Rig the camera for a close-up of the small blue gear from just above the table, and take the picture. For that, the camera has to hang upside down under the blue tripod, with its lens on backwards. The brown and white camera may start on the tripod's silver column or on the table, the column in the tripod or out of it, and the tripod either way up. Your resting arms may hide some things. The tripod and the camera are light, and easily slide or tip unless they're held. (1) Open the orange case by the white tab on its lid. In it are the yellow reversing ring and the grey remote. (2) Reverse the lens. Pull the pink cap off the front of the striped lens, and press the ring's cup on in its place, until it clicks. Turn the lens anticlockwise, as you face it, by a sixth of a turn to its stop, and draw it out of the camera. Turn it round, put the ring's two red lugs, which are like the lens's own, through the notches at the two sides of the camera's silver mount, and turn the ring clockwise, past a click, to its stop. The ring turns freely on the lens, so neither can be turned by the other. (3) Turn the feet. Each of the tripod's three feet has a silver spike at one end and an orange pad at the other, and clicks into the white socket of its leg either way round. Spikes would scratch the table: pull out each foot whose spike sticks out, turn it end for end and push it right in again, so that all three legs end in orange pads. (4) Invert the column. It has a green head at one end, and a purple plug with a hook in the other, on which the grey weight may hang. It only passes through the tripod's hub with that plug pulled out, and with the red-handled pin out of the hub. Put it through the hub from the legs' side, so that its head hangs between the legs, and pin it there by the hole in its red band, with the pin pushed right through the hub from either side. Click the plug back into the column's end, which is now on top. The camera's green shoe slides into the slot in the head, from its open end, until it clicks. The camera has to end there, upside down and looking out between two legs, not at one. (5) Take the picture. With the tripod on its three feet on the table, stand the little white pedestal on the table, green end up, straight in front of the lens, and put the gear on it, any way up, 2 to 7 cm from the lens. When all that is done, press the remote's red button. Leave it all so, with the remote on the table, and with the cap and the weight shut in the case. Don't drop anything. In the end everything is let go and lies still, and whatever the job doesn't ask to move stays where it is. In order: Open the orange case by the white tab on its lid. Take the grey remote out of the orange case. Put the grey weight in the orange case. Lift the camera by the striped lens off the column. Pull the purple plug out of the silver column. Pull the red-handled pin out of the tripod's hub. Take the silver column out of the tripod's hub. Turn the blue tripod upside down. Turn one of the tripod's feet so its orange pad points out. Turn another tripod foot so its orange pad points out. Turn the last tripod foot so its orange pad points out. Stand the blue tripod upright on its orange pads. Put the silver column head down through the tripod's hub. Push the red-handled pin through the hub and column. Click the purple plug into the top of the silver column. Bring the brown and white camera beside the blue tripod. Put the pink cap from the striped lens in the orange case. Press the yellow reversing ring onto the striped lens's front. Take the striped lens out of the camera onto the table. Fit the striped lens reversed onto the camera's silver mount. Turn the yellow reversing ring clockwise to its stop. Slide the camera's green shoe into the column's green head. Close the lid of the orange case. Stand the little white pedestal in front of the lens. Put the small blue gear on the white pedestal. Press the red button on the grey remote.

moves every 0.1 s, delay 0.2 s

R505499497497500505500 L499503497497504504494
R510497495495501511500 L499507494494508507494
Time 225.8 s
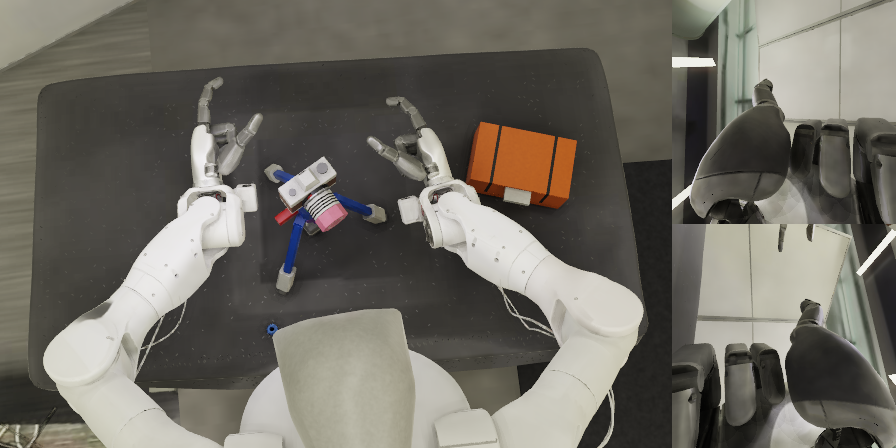C576 R521841383408492538470454417095e605809288 L461824387570479569439533572099e407805271

R511497495495501511500 L497506495494507507500
R511497495494501510500 L498506495495507507500
R512497494494501511500 L498506494494508508500e491491494
R511498494495501510500 L498506495494508507500
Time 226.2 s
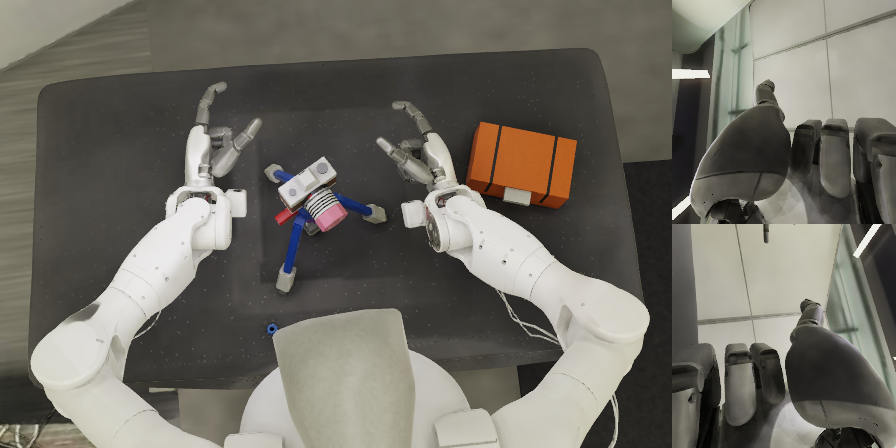C576 R525840381411481541477443421095e607810285 L460827384578492562444533576093e404800270

R511498495495501511495e507508487 L497506495494508507493
R512496495494501512495e507509486 L498507494494508508493
R510499494494501510500 L498506494495507507500
R510498494494501510500 L498506494494507507500
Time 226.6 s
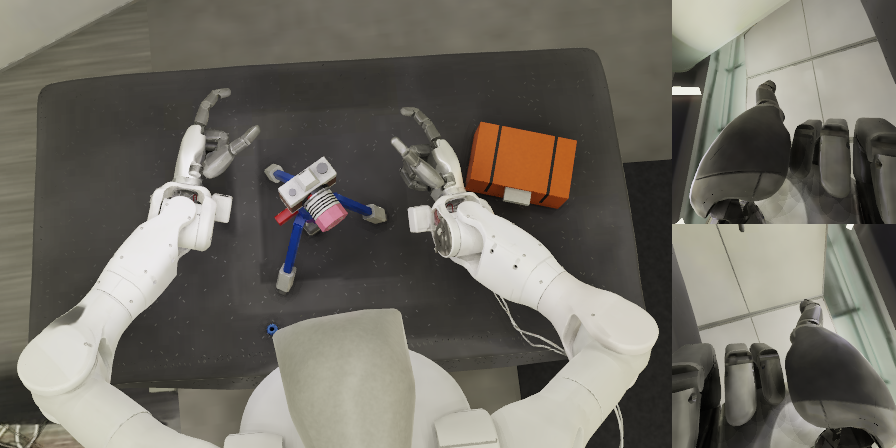C576 R530838378416469544486434426091e610811281 L460829382585507552449534579086e401796268

R512497494494500512500 L498507494493508508500
R511497495495500511500 L498506495494508507500
R511497495495501510493 L498506495494508507492
R511497494494501511493 L498507494494508508492
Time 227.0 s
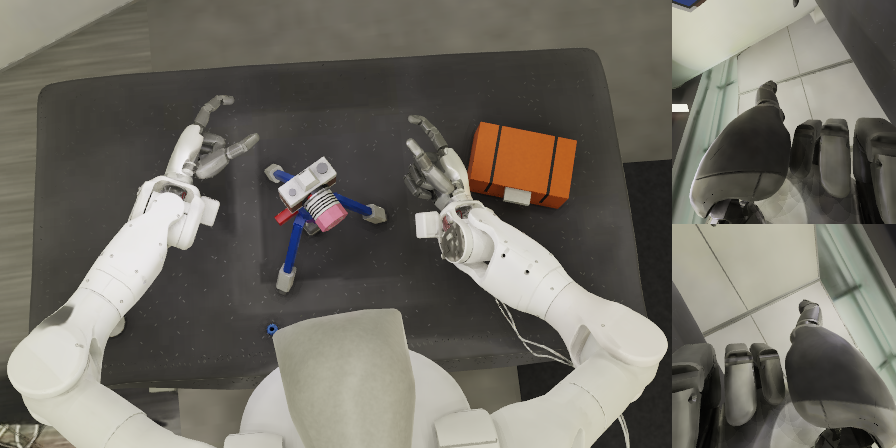C576 R534837376421460547497426432091e613812277 L459832379589520540455536582086e399792268

R511497494494501511500e505504488 L498506495495507507500
R511497494494501511500e505505487 L499506495494508507500
R511498494494501511500 L499507494493509508500
R510498495495501510500 L499506495494507507500
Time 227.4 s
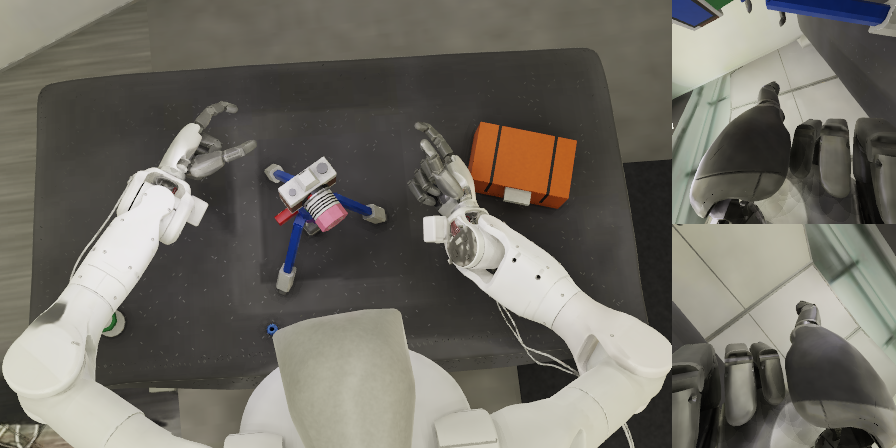C576 R539836374430452553508421439083e616813273 L458835377590533527461539583078e399789269

R511498494495501511494 L499506495495507507493
R512497494494501512494 L499507494494509508493
R510497495495500510500 L499506494494508507500
R510497495495500510500 L499506494494508507500
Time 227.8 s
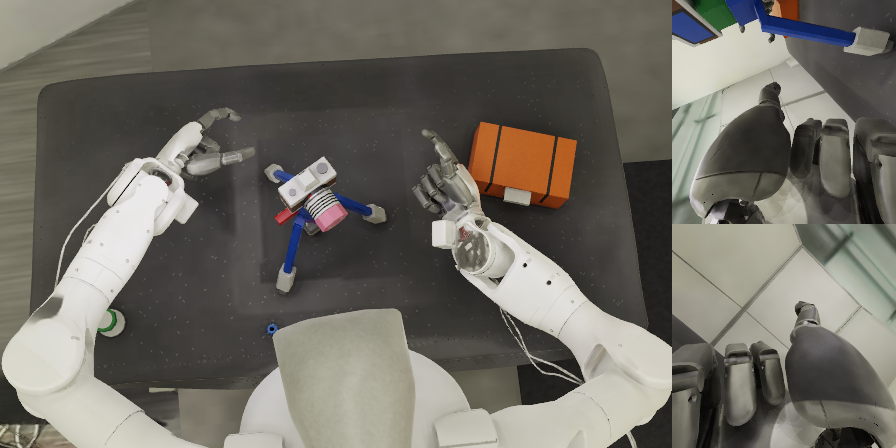C576 R544835371439446558521419446077e618812269 L458838375588545513466542584071e400786270

R512497494494501512500 L499507494494508508500
R511497494494501510500 L499506495495507507500
R510498494494501510494 L499506495494508507494
R511497494494501512494 L499507494493509508494
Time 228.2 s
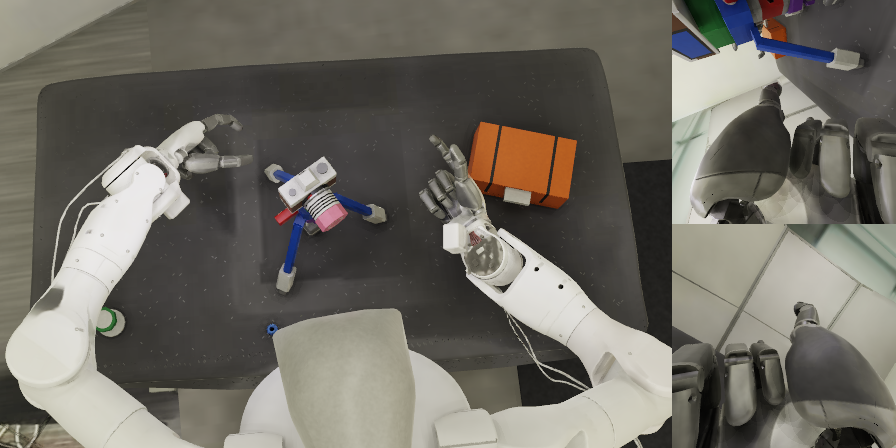C576 R548833369449442563533419452077e621811266 L457841372584555499471546584071e402784273

R510498495495500511500 L500506495494508507500
R511500495495500510500 L500507494494508507500
R512502494494501511500 L499508493494508508500
R510502494494501510500 L499506495495507507500
